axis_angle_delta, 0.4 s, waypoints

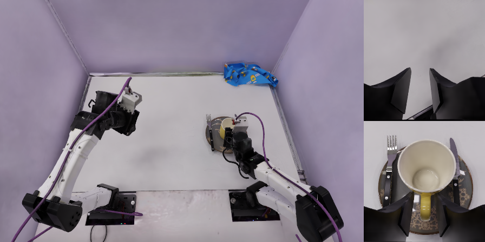R 284 -230 84, 90 2 -44, 2 -100 0, 36. L 261 212 227, 53 -34 -78, -54 -84 0, 30. Camera -152 15 936, 52 -2 -85, -2 -100 1

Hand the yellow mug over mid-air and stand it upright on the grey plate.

right position: -2.2 -0.3 1.6; rotation: -0.24 0.76 -0.60 1.7; gripper: 3.6
left position: 0.0 0.0 0.0; gripper: 3.0
